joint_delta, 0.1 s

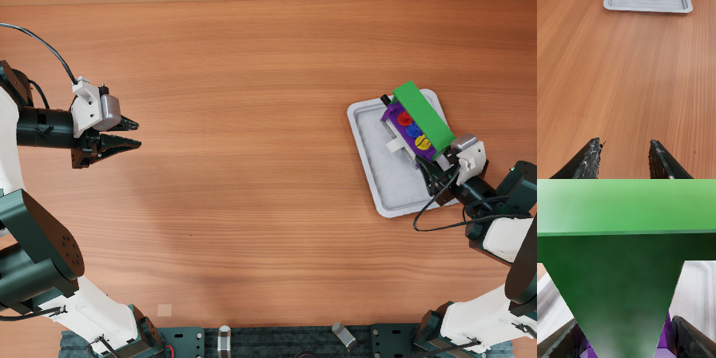R joints -28 100 22 42 -53 -30, 345 -286 69, 82 46 -34, 49 -87 0, 48. L joints 23 108 94 -93 53 111, 330 249 217, 16 -80 -58, -98 -20 0, 27. Camera 17 19 892, 33 1 -95, -2 -100 -2

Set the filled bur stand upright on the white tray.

R501548490553504500455 L500500500500500500499
